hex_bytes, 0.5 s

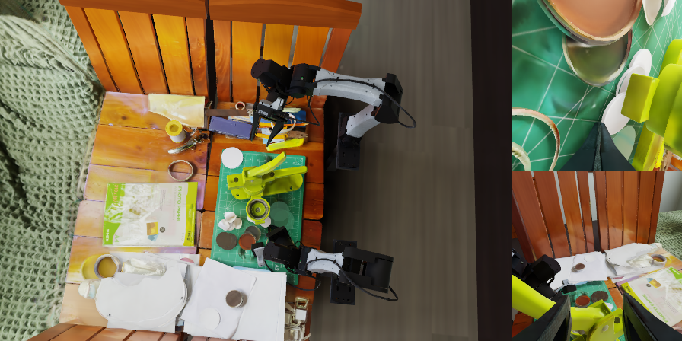R 17 1183 358, -36 15 -92, -93 0 36, 43. L 55 1520 141, -38 70 61, -35 -72 60, 0. Camera 1531, 0 98 22, 100 0 0

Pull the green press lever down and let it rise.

8008008008008008008D87FB803803800800800FFF
